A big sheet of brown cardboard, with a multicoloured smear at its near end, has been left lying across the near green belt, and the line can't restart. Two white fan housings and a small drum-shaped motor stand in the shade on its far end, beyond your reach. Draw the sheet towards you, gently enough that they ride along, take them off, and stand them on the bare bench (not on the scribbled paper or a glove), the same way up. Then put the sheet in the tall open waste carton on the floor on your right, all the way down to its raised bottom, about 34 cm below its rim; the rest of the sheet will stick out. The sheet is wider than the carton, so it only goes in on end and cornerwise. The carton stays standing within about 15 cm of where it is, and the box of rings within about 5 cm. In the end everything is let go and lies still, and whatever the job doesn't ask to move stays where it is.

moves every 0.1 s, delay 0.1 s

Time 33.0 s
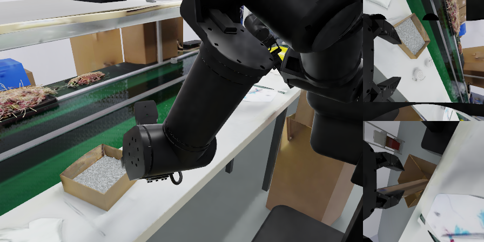C530 R640625554564576491513501599064e624511528 L480619397482571568597500525100e531508324

hold
hold
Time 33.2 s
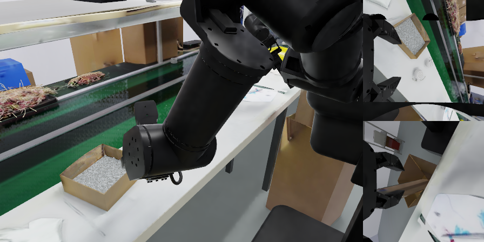C530 R640625555564576491513501599064e624511528 L480619397482571568597500525100e531508324

hold
hold
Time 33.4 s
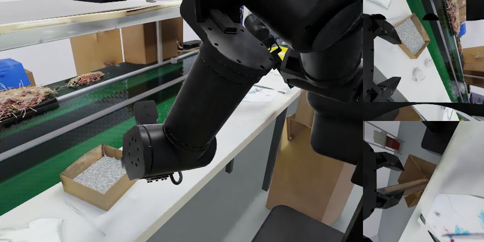C530 R640625555564576491513501599064e624511528 L480619397482571568597500525100e531508324

hold
hold
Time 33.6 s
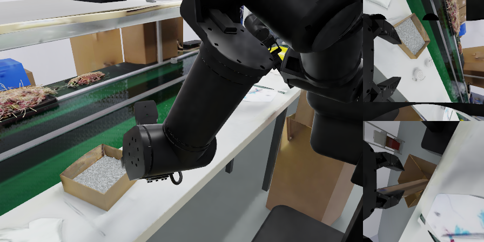C530 R640625555564576491513501599064e624511528 L480619397482571568597500525100e531508324

done
